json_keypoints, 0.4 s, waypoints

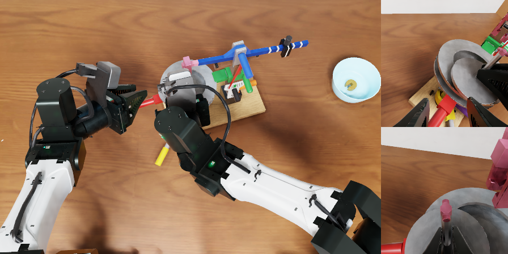R 368 72 180, 89 22 -40, 25 -97 1, 6. L 359 149 189, 64 -67 -37, -57 -74 37, 31. Camera 35 35 898, 33 1 -94, 1 -100 0
{"right": {"points": [261.6, 44.8, 228.4, 365.0, 84.4, 180.2, 371.5, 59.1, 180.5]}, "left": {"points": [282.1, 230.0, 233.7, 344.5, 130.4, 198.7, 373.4, 167.9, 180.1]}}

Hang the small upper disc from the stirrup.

{"right": {"points": [278.2, 32.9, 232.8, 382.9, 71.3, 187.2, 388.0, 52.0, 187.2]}, "left": {"points": [282.1, 230.0, 233.7, 344.8, 130.7, 198.5, 373.1, 167.6, 180.2]}}
